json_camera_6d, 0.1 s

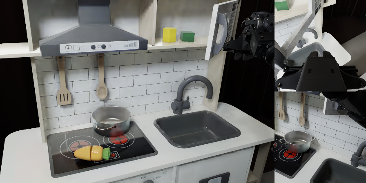R 247 -88 592, 13 19 97, 99 8 -14, 8. Camera 410, 3 -92 -38
{"arm": {"position": [0.247, -0.088, 0.592], "rotation": [0.103, -0.980, 0.173, 0.987, 0.079, -0.142], "gripper": 0.008}}

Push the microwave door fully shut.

{"arm": {"position": [0.224, -0.096, 0.602], "rotation": [0.054, -0.987, 0.152, 0.998, 0.049, -0.039], "gripper": 0.007}}
